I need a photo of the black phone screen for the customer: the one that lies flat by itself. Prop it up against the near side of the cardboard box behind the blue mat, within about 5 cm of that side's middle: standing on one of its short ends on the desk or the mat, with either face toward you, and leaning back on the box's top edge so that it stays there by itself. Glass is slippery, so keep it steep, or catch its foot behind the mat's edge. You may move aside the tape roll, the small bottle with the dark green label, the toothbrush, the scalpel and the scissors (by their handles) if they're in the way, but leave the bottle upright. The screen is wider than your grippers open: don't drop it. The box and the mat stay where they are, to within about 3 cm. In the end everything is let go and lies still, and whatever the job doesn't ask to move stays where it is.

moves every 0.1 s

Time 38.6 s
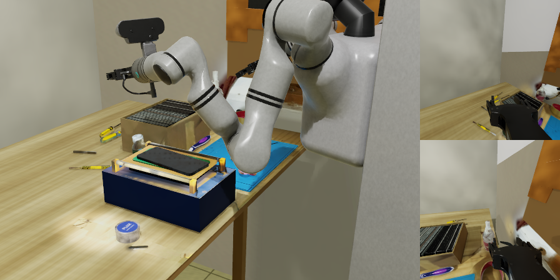C522 R530596643433556550560501580064e613585575 L448569534456527586589498546064e517586456

L501501498496506503500
L503502496492512506500
L502501494491514508500
L502500494491515508500
L502500494491515507500
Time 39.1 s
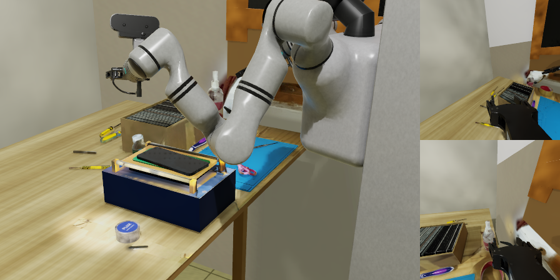C522 R530596643433556550560501580064e613585575 L449571532472535589596513525064e507580450

L502499494491514508500
L503500495491514508500
L504501495490515507500
L503500495490515507500
L503499495491515508500
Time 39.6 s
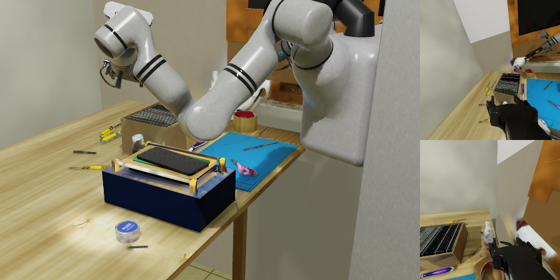C522 R530596643433556550560501580064e613585575 L451572529490547587596529495064e495569446

L503500494491515508500
L503501494490514507500
L503500495490514507500
L503500495491515508500
L502500494491515508500
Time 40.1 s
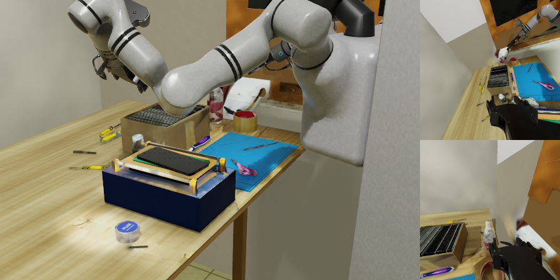C522 R530596643433556550560501580064e613585575 L452573525505561579585539465064e486556447

L502500494490514508500
L502500495490514508500
L502500494491514508500
L502500494491514507500
L502500494490514507500
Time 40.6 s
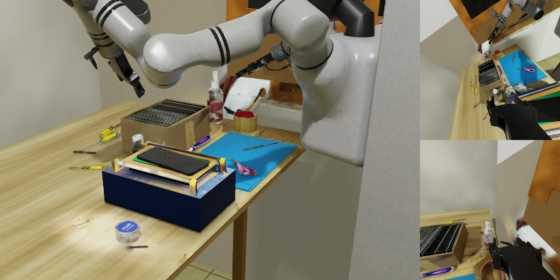C522 R530596643433556550560501580064e613585575 L454574522515575565566541437064e479544452

L502500494490514508500e492472506
L502499494491515508500e493473505
L500498494492514508500
L501499495491514508500
L502500494490514508500
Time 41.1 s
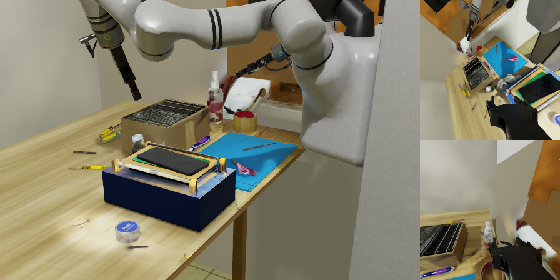C522 R530596643433556550560501580064e613585575 L455575519518587546541536416064e476533457

L502500495491514508500
L502500494491514507500e498479508
L502500494490514507500e499478508
L500498495491514508500
L501499496492514508500
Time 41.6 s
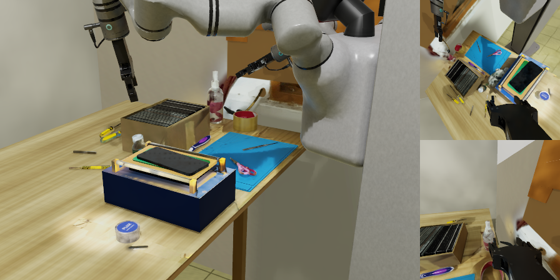C522 R530596643433556550560501580064e613585575 L456576516515595526512524404064e475524463

L501500494491514508500
L501500494491515508500
L502500494491515508500e501484505
L502501494491514508500e502483504
L500499495491514508500
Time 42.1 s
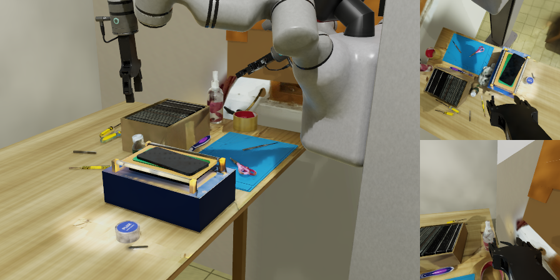C522 R530596643433556550560501580064e613585575 L456577512505600507484507402064e475519467

L501499496491515508500
L501500498495509505500
L501500500498502501500e501495499
Le501495498
hold
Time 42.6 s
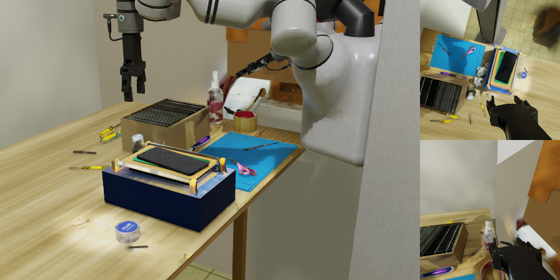C522 R530596643433556550560501580064e613585575 L457577511500600499473500404064e475517468

hold
hold
L501515497501506500480
L503529495501513500480
L503524494499509499487
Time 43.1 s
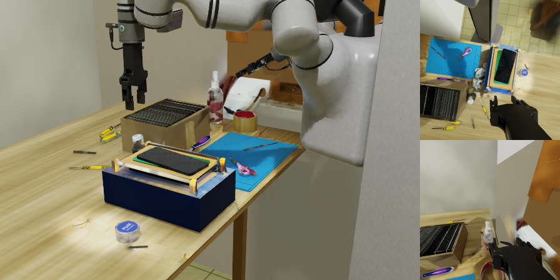C522 R530596643433556550560501580064e613585575 L457583510500600500463500407046e475520465

L503524495499508500500
L503531495500513500500e501510486
L504524495500509499500e501506489
L503521495500507499500
L503524495500510500500
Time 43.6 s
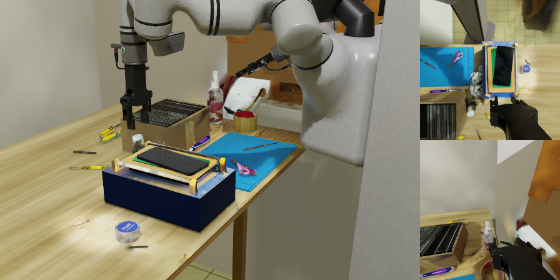C522 R530596643433556550560501580064e613585575 L458595509500600501447501415045e475525461

L503526494499509500500
L502515497499505500500
L502512498
L502513499500502499500
L502514498
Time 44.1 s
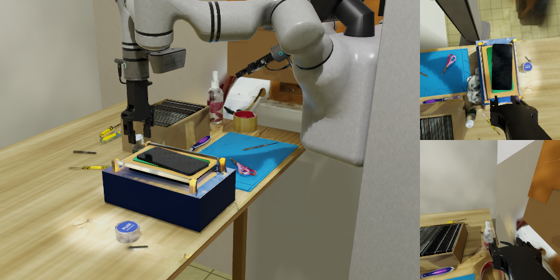C522 R530596643433556550560501580064e613585575 L459602508500600500441500419045e475529459

L501510499
L501508499
L501508499
L501509499
L501509499
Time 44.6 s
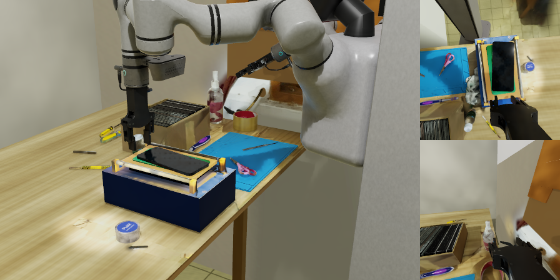C522 R530596643433556550560501580064e613585575 L459606508500600500441500419045e476531458

L502509499
L502506499
L501503499
hold
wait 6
L500502500
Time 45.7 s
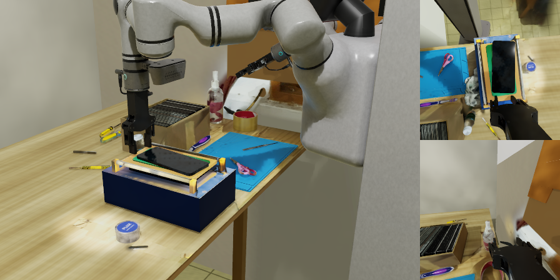C522 R530596643433556550560501580064e613585575 L459608507500600500441500419045e476532458

L500503500
L500504500
L500504500
L500504500
L500503500
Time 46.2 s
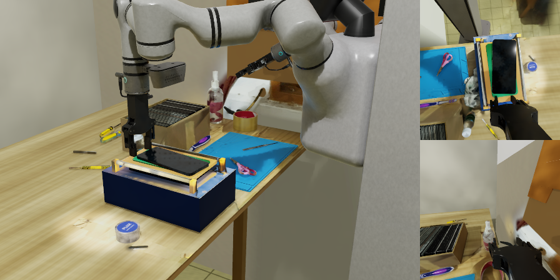C522 R530596643433556550560501580064e613585575 L459610507500600500441500419045e476533458

L500503500
L500504500
L500504500
L500500500
hold
hold
L500498500
L500497500
L500498500
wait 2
L500496500
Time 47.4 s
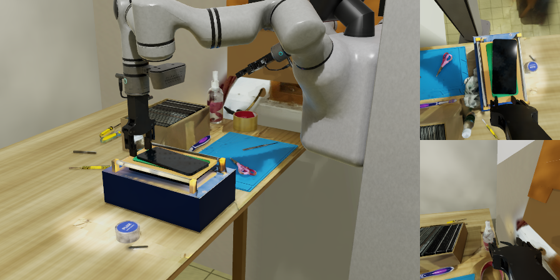C522 R530596643433556550560501580064e613585575 L459610507500600500441500419045e476533458

L500494500
L501495498
L504498497
L509500493
L512500490500499500500
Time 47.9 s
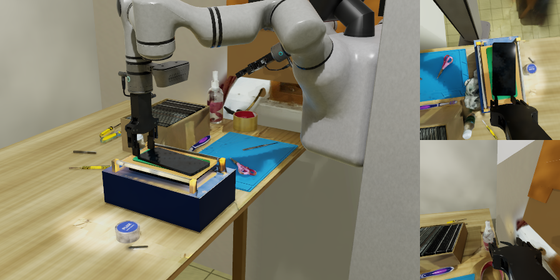C522 R530596643433556550560501580064e613585575 L462609506500600500441500419045e476532456

L512500488500498500500
L512500489500497500500
L511500490
L510500492500499500500
L508500493
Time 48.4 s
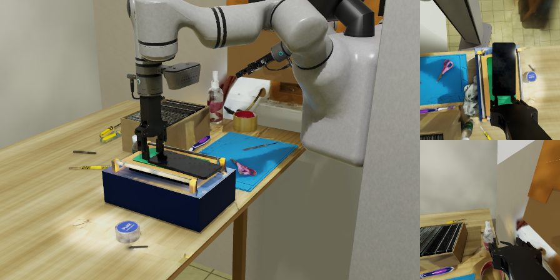C522 R530596643433556550560501580064e613585575 L468609501500600500444500417045e478532450

L504499496
L503499497500499500500
L504500496500498501500
L506500495
L506500495
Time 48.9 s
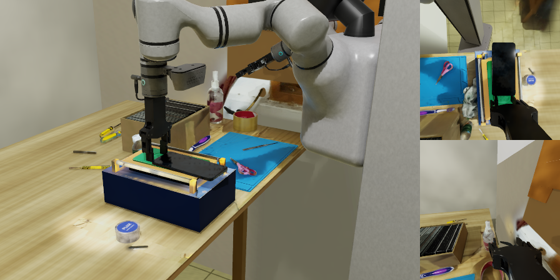C522 R530596643433556550560501580064e613585575 L470609498500600499445499416045e479531448

L504500497501499500500
L502500498
hold
hold
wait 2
L497491503
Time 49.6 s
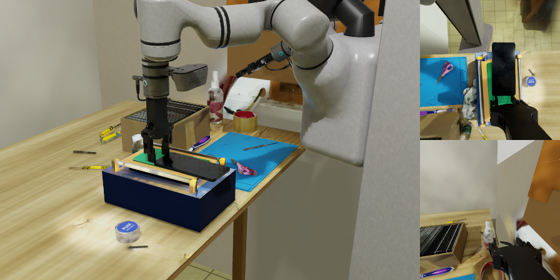C522 R530596643433556550560501580064e613585575 L471608498500600500446500416045e480531445

L493484505
L501486495507497500500
L513491484514494499500
L518496472514491497487
L518497472515490497487
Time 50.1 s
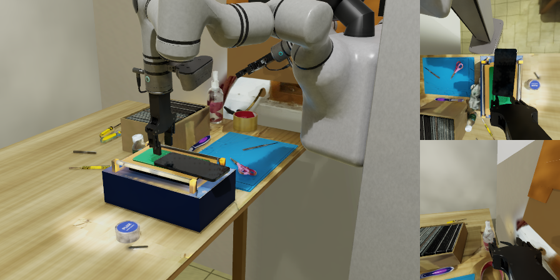C522 R530596643433556550560501580064e613585575 L474602494500598521453518414037e491528429

L519498472515490498492
L520499473515490497500
L520500474516490496500
L520500476517490496500
L520500477517490497500
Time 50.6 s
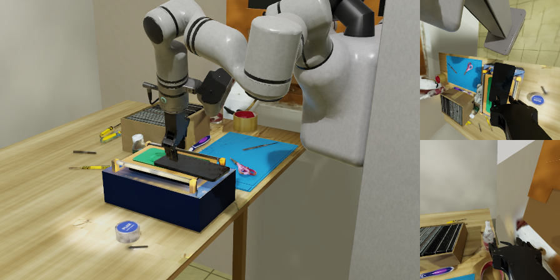C522 R530596643433556550560501580064e613585575 L483600482499588548465545418032e523538410

L519501478517489497500
L518502479517489496500
L518502481517490496500
L517503483517490497500e543527514
L517504485518490498500e536526516
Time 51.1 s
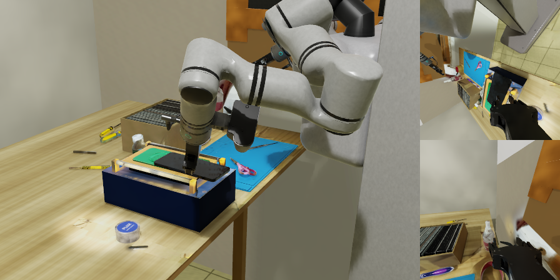C522 R530596643433556550560501580064e613585575 L492601472492570571479569431033e549550412

L516505488518491498500
L516506490518491497500
L516506493518492497500
L515506495518492497500
L514506498517492498500
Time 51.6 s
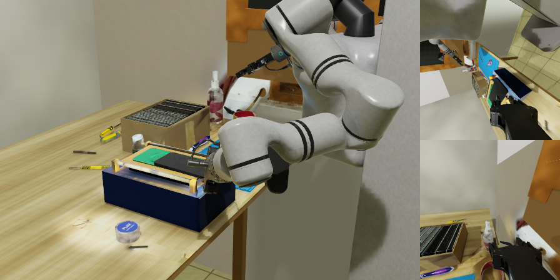C522 R530596643433556550560501580064e613585575 L499604466482545587490588453032e559559419

L514507502518492498500
L514507505518492498500
L514506507518493498500
L512505509517494498500
L510504509514495498500
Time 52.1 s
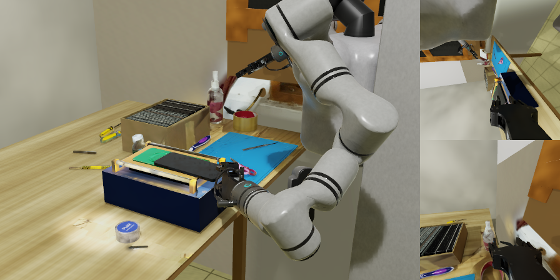C522 R530596643433556550560501580064e613585575 L506607468471519594497598479033e560567425

L508503508512496499500
L505501505507498500500
L504501505506498499500
L504501505507497499500
L506502507508497499500e497503501
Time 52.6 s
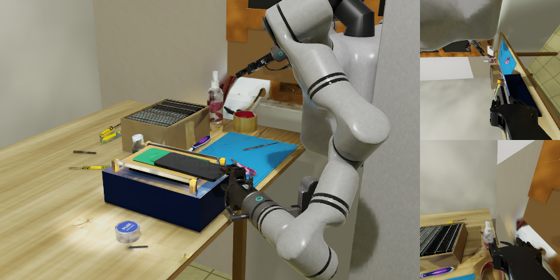C522 R530596643433556550560501580064e613585575 L509608470466506594499600493032e559571428

L506501507508498500500e495502500
L504502504506498499500
L502500503504499500500
L501499502
L501499502
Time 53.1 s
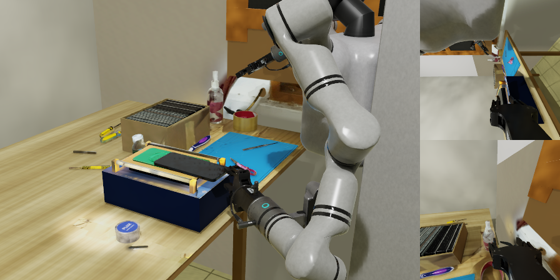C522 R530596643433556550560501580064e613585575 L510609471463500593500600500032e557572428

L501500502
hold
hold
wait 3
L493500505
L488500509
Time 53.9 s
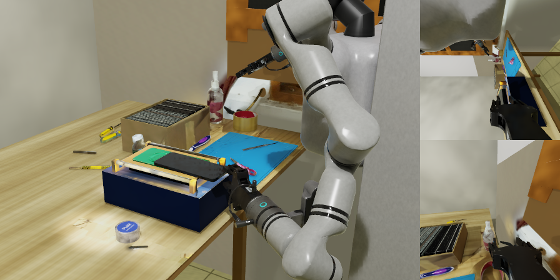C522 R530596643433556550560501580064e613585575 L509609473464500593500600501032e557573429

L487500509
L493500505
L494500503
L493501503
L492501504e501496496
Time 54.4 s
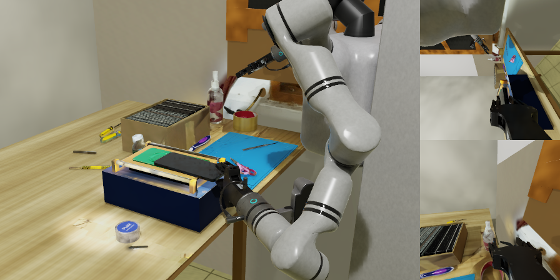C522 R530596643433556550560501580064e613585575 L505609477464499593500600501032e558573430

L492500504e501495495
L493500502
L494500502
L495500502
L497500501499500500467
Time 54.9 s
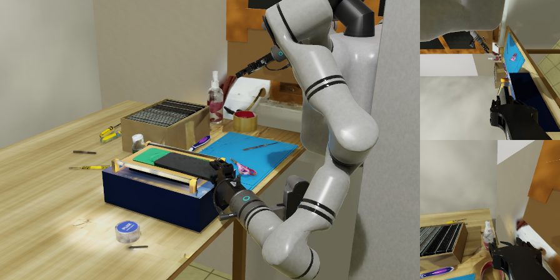C522 R530596643433556550560501580064e613585575 L502609478464499593499600500026e558573429

L499501500499500500467
L500501498500499499480
L500500498500499499494
L500499499500500500494
L499499500500500501494
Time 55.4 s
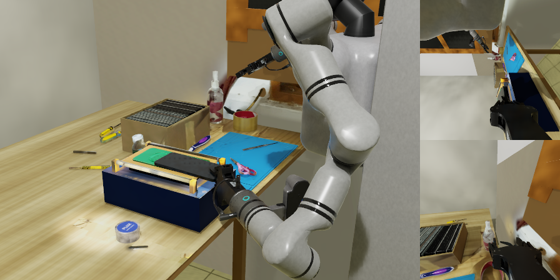C522 R530596643433556550560501580064e613585575 L502609478463500593500600500006e558572429

hold
hold
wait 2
L500493500
L501486500
L503480514497502493494
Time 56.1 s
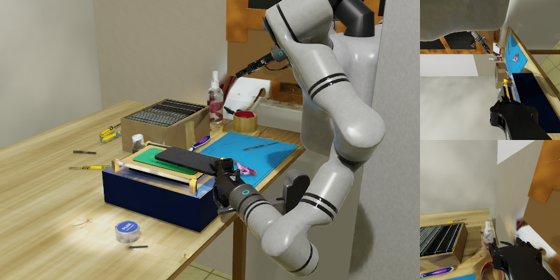C522 R530596643433556550560501580064e613585575 L502605480465501594502600500006e561571428

L505477528494505486494
L505480531493505487494
L501485529493505489494
L499489523494504491494
L496491524494504491494
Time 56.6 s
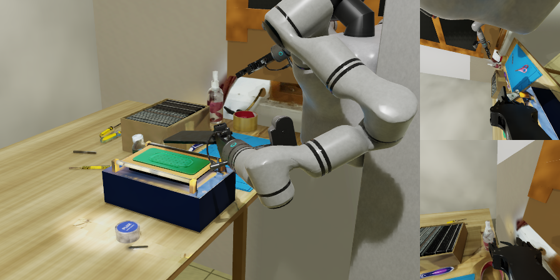C522 R530596643433556550560501580064e613585575 L503595495476516596524596489006e570562426

L494492529494504489494
L495492525495504491494
L494494526495504491494
L492495530493505489494
L493495526494504492494
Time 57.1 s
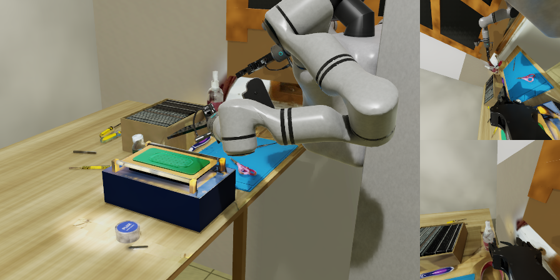C522 R530596643433556550560501580064e613585575 L500591510488529595543588479006e560558419

L493497526494504492494
L492499531493504489494
L493498525494503493494
L493500525493503493494
L492502530491503489494
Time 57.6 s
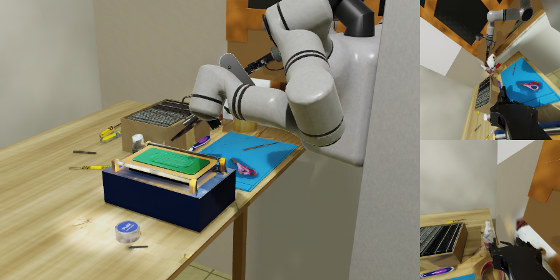C522 R530596643433556550560501580064e613585575 L497591524499542591560573467006e536554413

L494499524494503495494
L495500524494503495494e449492508
L494504531491501489494e434488518
L493500524494502495494
L494500524493502496494
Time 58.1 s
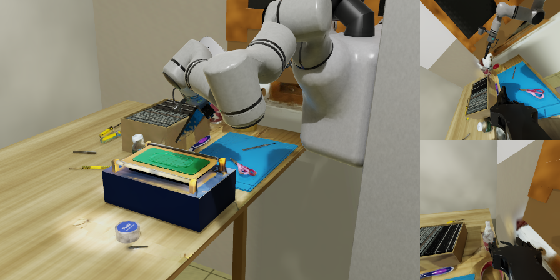C522 R530596643433556550560501580064e613585575 L495593536509553584570556457006e508548418

L495504530490500489494
L494499524494502497494
L496500524494501496494
L497505530490499490494
L496499524494501495494
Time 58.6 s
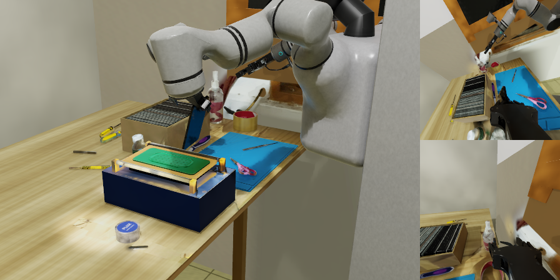C522 R530596643433556550560501580064e613585575 L493595549518563575579537450006e487543435

L498498525493501495494
L499504530489498490494
L499498525494500495494e484500535
L501499525494501494494
L499505531489498490494
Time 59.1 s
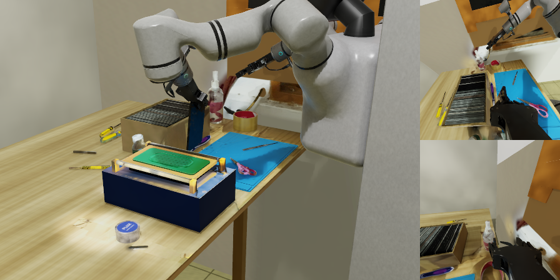C522 R530596643433556550560501580064e613585575 L492598560526572564584516448006e478541455

L500499526494499494494
L503499523494501495494
L498504523491499493494
L499501526492499493494
L503500515496500496494
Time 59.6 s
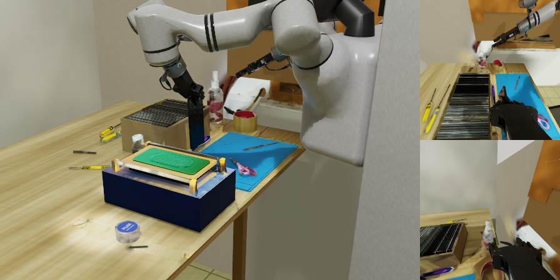C522 R530596643433556550560501580064e613585575 L491599571533577554586499449006e476539476

L502501512497500498494
L498503512496500497494
L498502513496500497494
L501502511496500497494
L501501509497500498494
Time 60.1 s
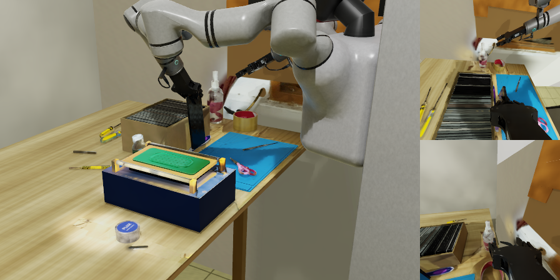C522 R530596643433556550560501580064e613585575 L489600576536579549586491450006e477538487

L500501508498500498494
L499502508498500498494
L499502508497499498494
L501501507
L502500504
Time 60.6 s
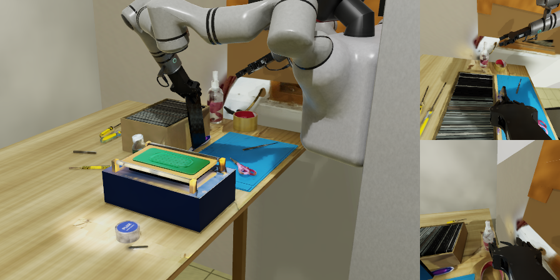C522 R530596643433556550560501580064e613585575 L489601579538580546586486452006e480537494

hold
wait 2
L500503501
L499506501
L498507501
L498506501
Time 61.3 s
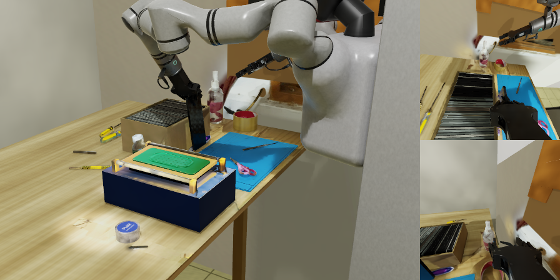C522 R530596643433556550560501580064e613585575 L489602580539580546586486451006e480538495

L499506500
L499506500
L499506500
L499505500
L498506500
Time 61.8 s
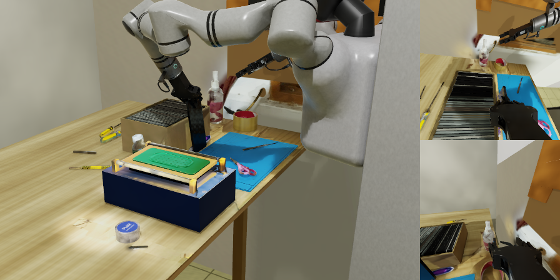C522 R530596643433556550560501580064e613585575 L489604580539580546586486451006e480539495

L498506500
L500500500
L500500500
hold
hold
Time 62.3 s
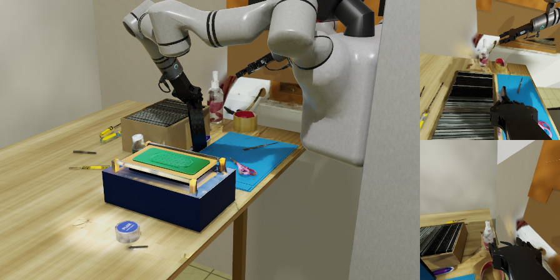C522 R530596643433556550560501580064e613585575 L490605580539580546586486451006e480539495

hold
L498501500500500499508
hold
L501501500499500499514
L501500499499500499507
hold
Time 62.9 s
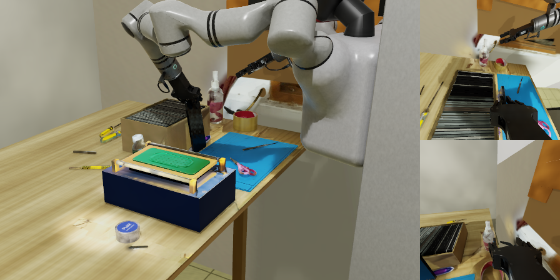C522 R530596643433556550560501580064e613585575 L489605580539580545586485452015e481539496

hold
hold
hold
hold
L501500501500500500508
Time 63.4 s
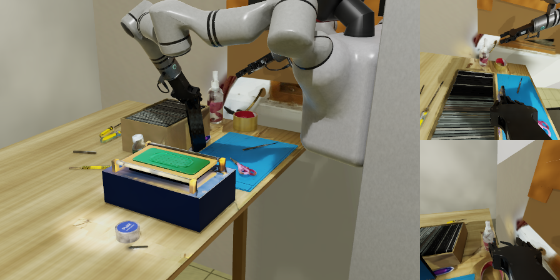C522 R530596643433556550560501580064e613585575 L489605580540580545586485452015e481539496

L500500501500500500508
L500500500500500500506
hold
hold
hold
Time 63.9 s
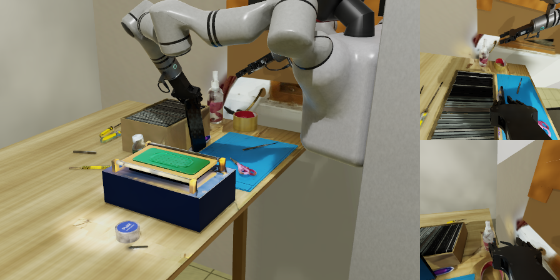C522 R530596643433556550560501580064e613585575 L490605580540580545586485451021e481539496

hold
L499500500500500500510
L498500501500500500510
L497500501501500501517
L499500503501501501512
L497500503501500501517
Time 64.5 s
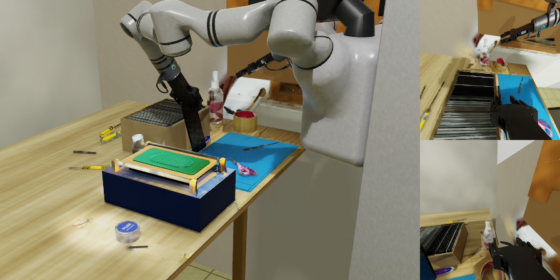C522 R530596643433556550560501580064e613585575 L488605580539580546586486451042e481539496

L497499503501500501512
L497499503501500501516
L495500503501500501511
L496499504501500501509
L498499504
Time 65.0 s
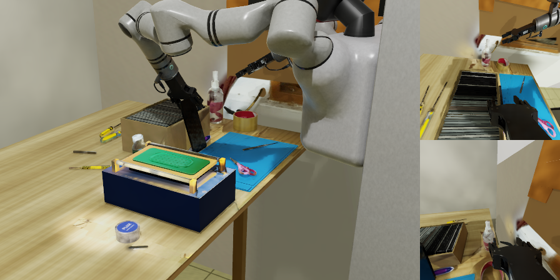C522 R530596643433556550560501580064e613585575 L486605581538580547587488451062e481539497

L499499503
hold
L497490495
L492480489
L488472486
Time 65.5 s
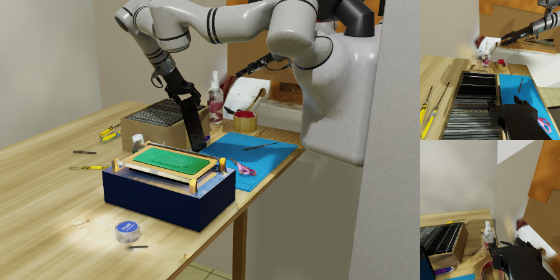C522 R530596643433556550560501580064e613585575 L484600579538580547586488451063e480536495

L489471484
L491464480
L492458476
L494473486
L497492496
